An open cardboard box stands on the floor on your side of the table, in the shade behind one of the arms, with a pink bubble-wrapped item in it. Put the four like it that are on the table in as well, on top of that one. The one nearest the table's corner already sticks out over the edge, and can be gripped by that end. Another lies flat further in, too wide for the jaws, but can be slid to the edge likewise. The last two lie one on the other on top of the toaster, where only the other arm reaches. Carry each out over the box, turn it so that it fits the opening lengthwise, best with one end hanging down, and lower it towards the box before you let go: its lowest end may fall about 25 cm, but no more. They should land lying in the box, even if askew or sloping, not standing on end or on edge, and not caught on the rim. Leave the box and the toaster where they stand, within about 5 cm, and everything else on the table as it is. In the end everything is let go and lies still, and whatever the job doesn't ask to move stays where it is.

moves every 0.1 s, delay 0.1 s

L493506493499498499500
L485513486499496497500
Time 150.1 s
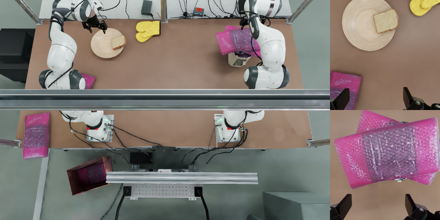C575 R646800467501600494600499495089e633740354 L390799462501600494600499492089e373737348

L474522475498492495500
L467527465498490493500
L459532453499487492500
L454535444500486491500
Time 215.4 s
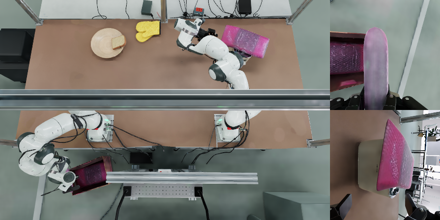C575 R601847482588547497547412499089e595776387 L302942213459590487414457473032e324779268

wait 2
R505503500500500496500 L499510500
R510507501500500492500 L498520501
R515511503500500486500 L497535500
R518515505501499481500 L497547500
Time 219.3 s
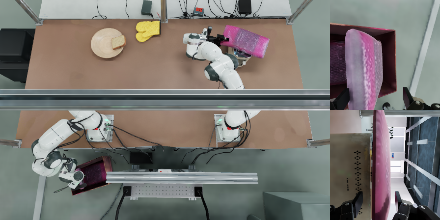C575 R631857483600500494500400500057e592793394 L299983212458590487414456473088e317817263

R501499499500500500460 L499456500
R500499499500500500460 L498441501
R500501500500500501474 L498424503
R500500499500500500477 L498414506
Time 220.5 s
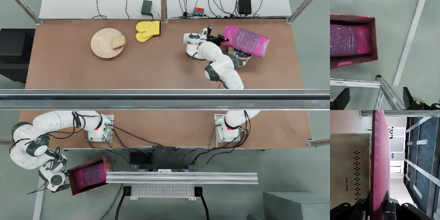C575 R631855483600500494500400500023e593792393 L290924225461592503411463473088e323765281

R475430492500498508490 L487433575514510491500
R467421487500497510490 L486438576515510490500
R457416481500496513490 L486445577514510489500
R451415476499496515490 L485450576512510488500
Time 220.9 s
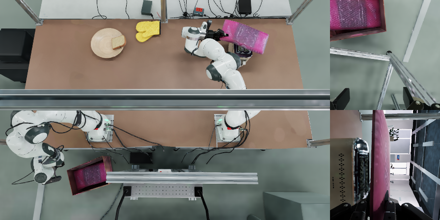C575 R622837485599510497510401500023e593781388 L285904253475593527405481477088e331749298

R446418472499494517490 L488459576510510486500
R444422471499493519490 L489465577509511484500
R442431471499493522490 L493470578507511482500
R442438471498492524490 L495472577506511480500
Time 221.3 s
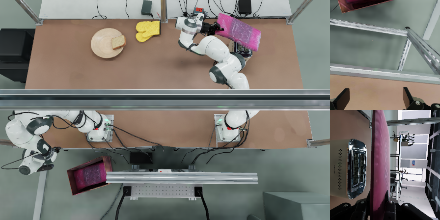C575 R605815479595530503530405502023e594767379 L283894281496590543401503486088e337743308

R441448473497493527490 L498472576504511479500
R441455475497493530490 L500470576502511478500
R441465479496493533490 L501469575500511478500
R442472482496493534490 L501468575499510479500
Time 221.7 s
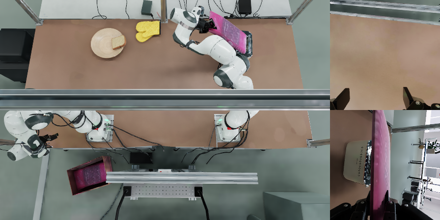C575 R587802471582557508556418508023e597757371 L288887309526584548405531498088e339741315

R444481486496494536490 L499468574498510481500
R446487488495495536490 L499469574497510483500
R449492490494496537490 L501470572496510484500
R450495490494497537490 L503471571496510485500e495501525
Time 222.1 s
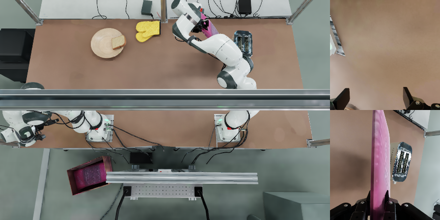C575 R571800466560580508579440515023e600754368 L293879333547575546414551506088e339740321

R451496490494497537490 L510470569495510485500
R451496489493498537490 L516470569496509485500
R452497489493498537490 L521468570496507485500
R452498488493499537490 L523466571496506486500
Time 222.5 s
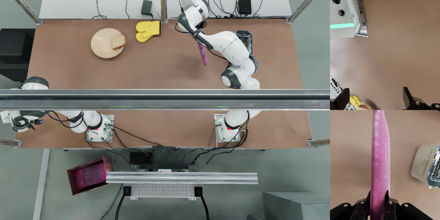C575 R556801464525597502595475520023e605751367 L303870355567565536428569512088e339740328

R452500489494501537490 L523462573496505487500
R451501489495502537490 L522459576496505488500
R450501489495504537490 L520455578496505489500
R449501489495505537490 L519452579497506490500
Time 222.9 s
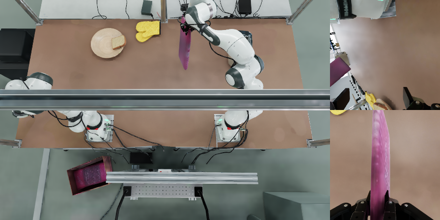C575 R540804463488599494597513520023e610749366 L316859376581552527444582512088e340740334

R448498487495506537490 L520451579497506490500
R447496486496506537490 L522451579497505490500
R446493485497507537490 L525453578497505490500
R446491484498509537490 L528455578498505489500
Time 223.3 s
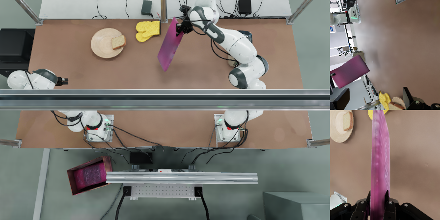C575 R521807461448584489584553513023e614746363 L330842400591539516460591509088e342740340

R446489482499511537490 L532457578498505489500
R446488481500512536490 L534459578498505488500
R446486479501514535490 L536459578498505487500
R446485479501516534490 L537459578498505487500
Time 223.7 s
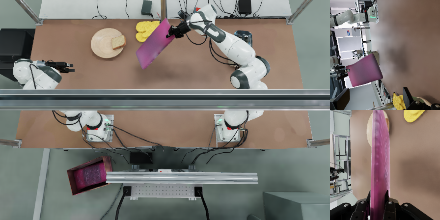C575 R505807458422562493562578505023e615744361 L344830416595529509471595506088e344740345

R446483478502518532490 L537457577499505487500
R447481477503519531490 L536456576499505487500
R448479476503519528490 L533455573499504488500
R448477476503519526490 L531455570499503488500
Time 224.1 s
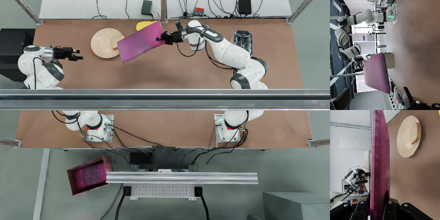C575 R485806451405528512528596499022e612744358 L362815437599514500486599502088e343743353

R451475479503518522490 L525459564500502489500
R454475482503517519490 L520461558501502490500
R461477487502514516490 L513467551501501492500
R465478492502513514490 L507471546502500493500
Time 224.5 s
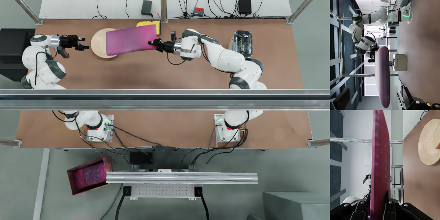C575 R472803442405509529509600499022e609744356 L374804450600504494496600498088e343746359

R476481499501509510490 L499479536503499495500
R484482505501505507490 L493486527503498497500e493510513
R490482508501503505490 L489491522504497498500e494508510
R493481510501502505490 L488493519504496498500
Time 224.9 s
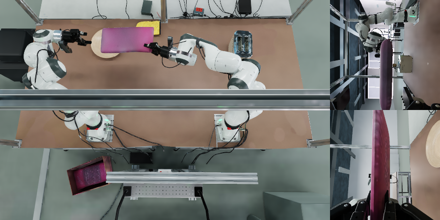C575 R467803440406504534504600499022e607745356 L377801454600501492499600497088e342747362

R493481509501502505490 L488494519504496499500
R493482508501502505490 L488494518504496499500
R494485506501502504490 L490496516504497499500
R495490503 L492499512503498500500
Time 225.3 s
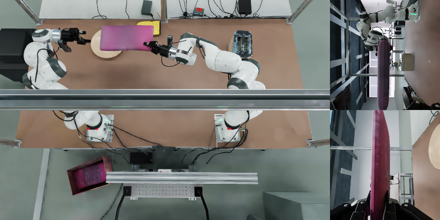C575 R467799442407501536502600500022e606745357 L375799457600500495500600499088e342748363

R496496500 L496501508
R497499498 L499501504
R498501498
hold
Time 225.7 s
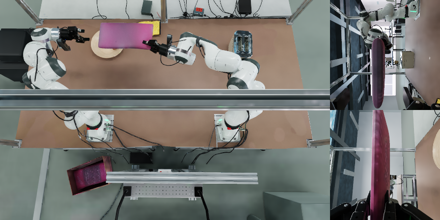C575 R466798442407500536500600500022e606745357 L373799459600500495500600500088e341749364

L502500499
L502500498
L502500498
L502500498
L502500498
L502500498
L501500498
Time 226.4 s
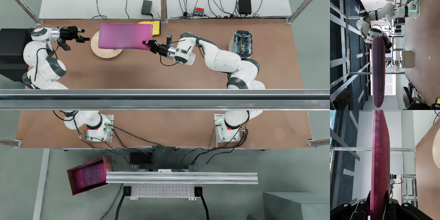C575 R465798442407500536500600500022e606745357 L373799460600500495500600500088e341749364

L501500498
L500500497
L500500497
L511499497
L523498498
L536497498500501500500
L546495499
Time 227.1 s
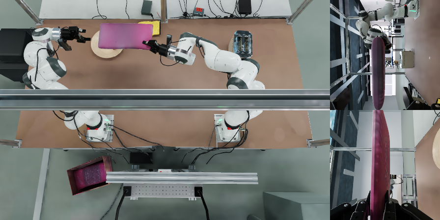C575 R465798442407500536500600500022e606745357 L378799459600500495500600500088e343748363

L550496499501501500500
L550496498
L547497497501500501478
L543498497500499500478
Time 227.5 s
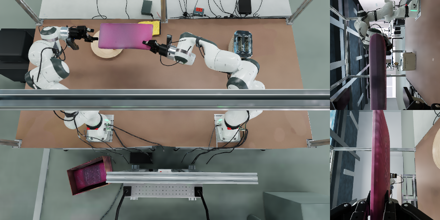C575 R465798442407500536500600500022e606745357 L391798459600501493499600501088e347746362

L537498497500499500479
L532498497500499500495
L521498498500499500460
L512498499500499499460
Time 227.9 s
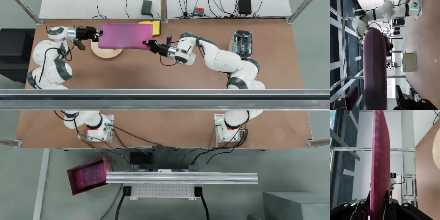C575 R465798442407500536500600500022e606745357 L403798458600502493498600501067e352743360

L505497500500499499460
L501497501500499499460
L500497502500499499460
L500498502500499499467
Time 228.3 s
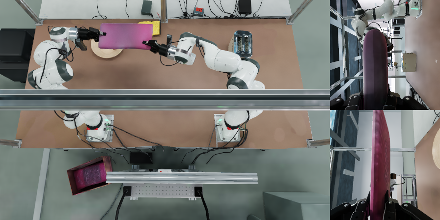C575 R465798442407500536500600500022e606745357 L404798458600502493499600501033e353743359

L500498502500500499468
L500498502500500499468
L500498502
L500498501
L500498501
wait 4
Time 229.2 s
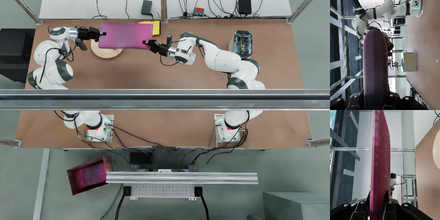C575 R465798442407500536500600501022e606745357 L404798458600501494499600501032e353743359

R500501499499499500540
R501501498499499500540
R501501498499499500540
R502504499499500499540
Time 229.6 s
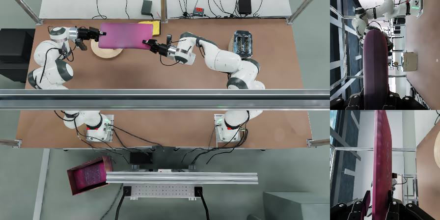C575 R465796442407499536499600501039e606745357 L404798458600501494499600501032e353743359

R511508496498500498540 L488499500
R520511493498500498531 L476498500
R532511489499500498519 L459497499501500501490
R543508486499500498507 L446495496
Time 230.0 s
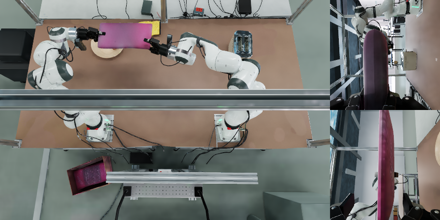C575 R466796441407499536499600500085e607744355 L402798458600501496499600501032e353743359

R549506485 L432492489502502504490
R552505482 L423490484502502506490
R548505482 L417488477502501509490
R543506482 L414486471503501511490
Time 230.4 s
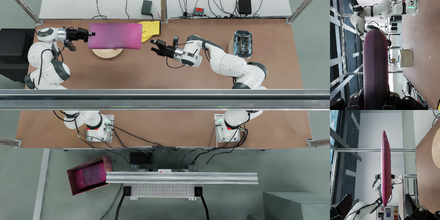C575 R477796438407499537498600499088e612740348 L383796456600505498495600503032e349743357

R530507486 L414483464503500513490
R519508490 L415481458504499515490
R510508494501498498500 L417479453504498517490
R505508496500498498500 L419478450505497518490
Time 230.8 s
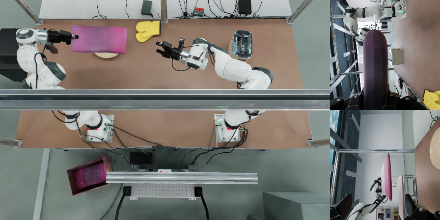C575 R486796434407499537499600500088e615737340 L354791445598518502482598506032e345742352

R503507499 L420477449504497519490
R502504500 L420477449504496520490
L420477450503496521490
L419477450503495521490
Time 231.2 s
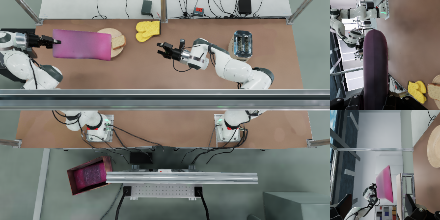C575 R487798434407500536500600500088e616737339 L330784431593535510464593510032e344740345

L421476448502495521490
L423476446502495520490
L429476439501496520490
L433476434500496519490
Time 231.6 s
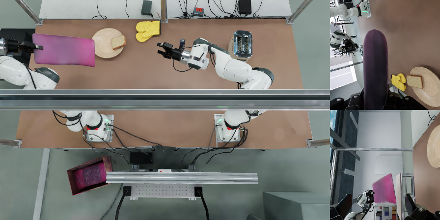C575 R487798434407500536500600500088e616737339 L310778419585550518448585511032e343740341

L438476427499496519490
L442475423499495518490
L445475419498495519490
L446475418497495519490
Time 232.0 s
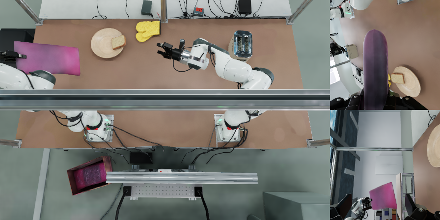C575 R487798434407500536500600500088e616737339 L292771399574563524433574509032e341740336

L449477415495495519490
L451478414494495519490
L455482411494495519490
L458485409494495519490
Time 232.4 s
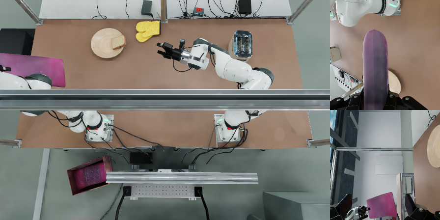C575 R487798434407500536500600500088e616737339 L276763372557578528419558503032e340740330

L463490406493496517490
L468493404493496516490
L473496402494496515490
L476498402494496514490
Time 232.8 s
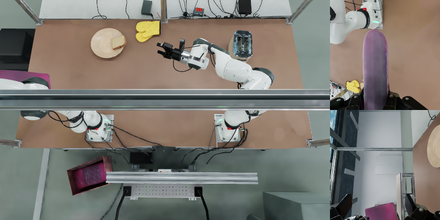C575 R487798434407500536500600500088e616737339 L267760345542586528410544498032e339740325

L478502401494496514490
L479504400494496513490
L482508401495497512490
L483511401495497511490
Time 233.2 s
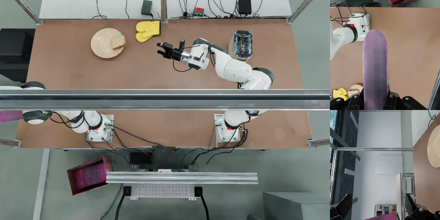C575 R487798434407500536500600500088e616737339 L261761317529591528406532494032e340740320

L487520402495498510490
L489528404494498508490
L495539408494498506490
L501547411495498504490
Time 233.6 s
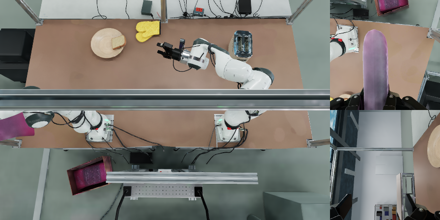C575 R487798434407500536500600500088e616737339 L258766293519594528403523491032e341740315

L505555415495499504490
L507559417495499504490
L507563421495499504490
L507565424495500504490
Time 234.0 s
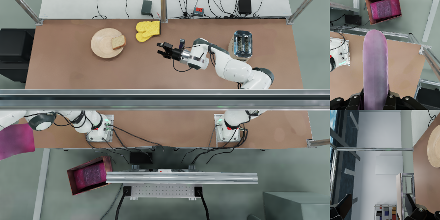C575 R487798434407500536500600500088e616737339 L258784266512596527402516488032e342740311

L505568427494501504490
L503571428493501504490
L501573431493502505490
L500575432493502505490e481509491
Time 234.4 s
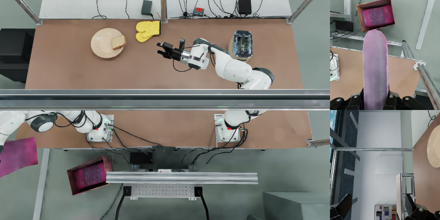C575 R487798434407500536500600500088e616737339 L259805246506597524401509487032e341741308

L502575434493502507490e480511491
L502574436494502508490
L505574439494502509490
L507574442494502509490
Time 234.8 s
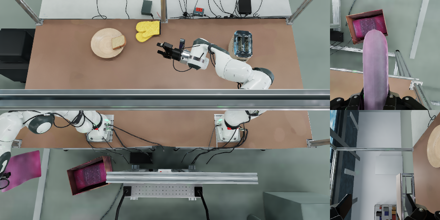C575 R487798434407500536500600500088e616737339 L260825230499598520401502487032e337743306

L511576449494502509490
L515578455494502509490
L520581466494501508490
L522584474494501508490
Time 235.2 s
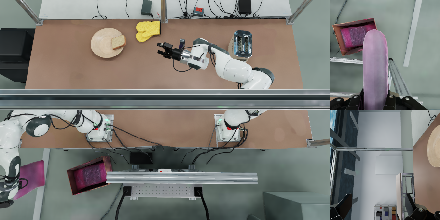C575 R487798434407500536500600500088e616737339 L265852215488598515401490488032e332748301

L524586482494500508490
L526587486494500508490
L530587488493499508490
L532586488493499508490
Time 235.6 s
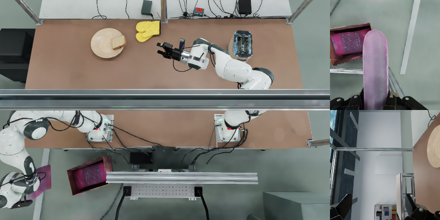C575 R487798434407500536500600500088e616737339 L273879211479597511403481486032e327752296

L535585489493498508490
L537585490493497508490
L538583493493496508490
L538582495493495507490
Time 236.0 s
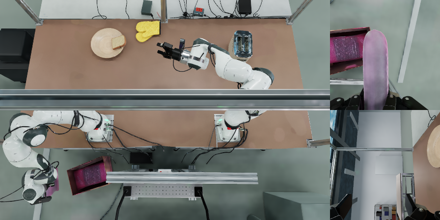C575 R487798434407500536500600500088e616737339 L284905209470595503406471482032e324760287

L536577499493494507490
L534573502493494506490
L528564505494494505490
L523556505494494505490
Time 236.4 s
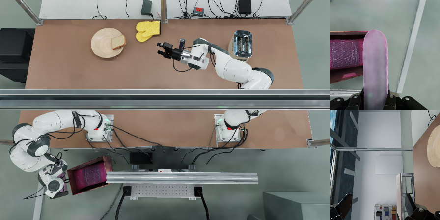C575 R487798434407500536500600500088e616737339 L297928211463593495410463476032e323770276

L515545503495495504490
L511537501495496504490
L505523498496498502490
L499512496498500502490e499511494
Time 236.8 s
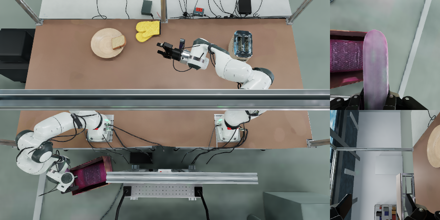C575 R487798434407500536500600500088e616737339 L303941214461591488413459471032e323777270

L495504495
L493499494
L494499495
L495499496
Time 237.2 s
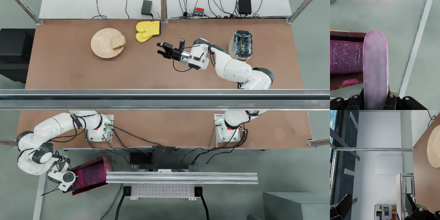C575 R487798434407500536500600500088e616737339 L302942214461591488413459471032e323779270

L497500498
hold
hold
hold
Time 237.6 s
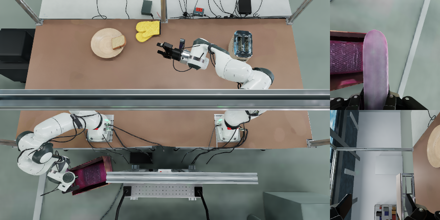C575 R487798434407500536500600500088e616737339 L301941213460591488414458472032e323779269

hold
hold
hold
hold
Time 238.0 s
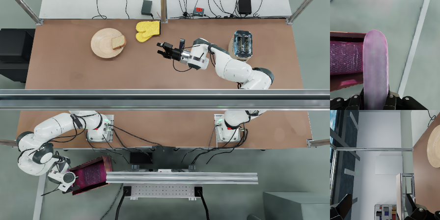C575 R487798434407500536500600500088e616737339 L302942213459591488414458473032e323780269

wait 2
L498509500
L497519500
L496531500
L495541499
L495548498499499501490
L495552497
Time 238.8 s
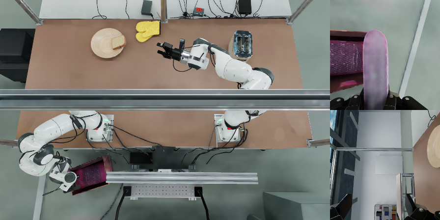C575 R487798434407500536500600500088e616737339 L300950213459590488414457473032e321787267

L495550496
L495547495e489546494
L495540495e491540497
L496533495
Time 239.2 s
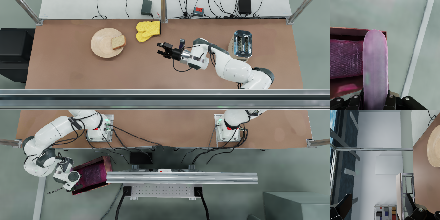C575 R487798434407500536500600500088e616737339 L299964213458590488414456473032e318799264

L498522496499500500540
L499512496499500500540
L499504497499500500540
L501500498499499500540
